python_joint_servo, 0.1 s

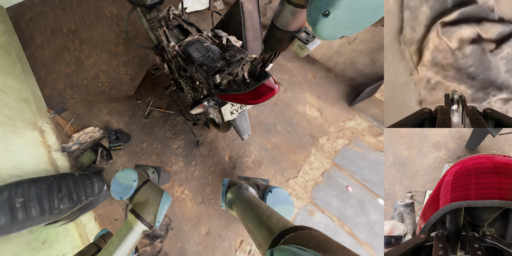R joints 88 -97 89 -83 -90 -44, 443 -182 841, 0 0 -100, -67 74 0, 20. L joints 242 -23 116 -184 -90 -47, -479 399 139, 0 0 -100, 34 -94 0, 14. Camera 77 3 1220, 32 8 -94, 11 -99 -5
right.servo_j([1.538, -1.690, 1.554, -1.448, -1.579, -0.760])
right.gripper.move(0.020)
left.servo_j([4.230, -0.396, 2.017, -3.204, -1.573, -0.821])
left.gripper.move(0.014)

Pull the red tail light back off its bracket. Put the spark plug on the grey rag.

right.gripper.move(0.000)
left.servo_j([4.256, -0.324, 1.950, -3.208, -1.573, -0.794])
left.gripper.move(0.000)
